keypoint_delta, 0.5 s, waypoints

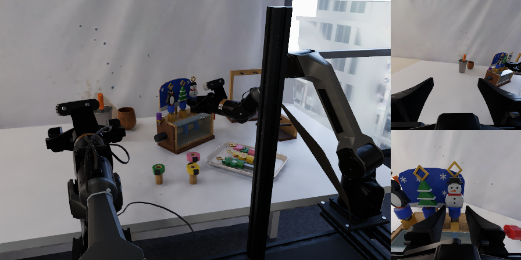R 0 374 1136, -71 7 70, 70 0 71, 43. L -261 307 719, -37 11 92, 93 -2 37, 100. Camera 528, 0 40 92, 100 0 0

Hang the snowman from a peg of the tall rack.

R496501499503504503495504496
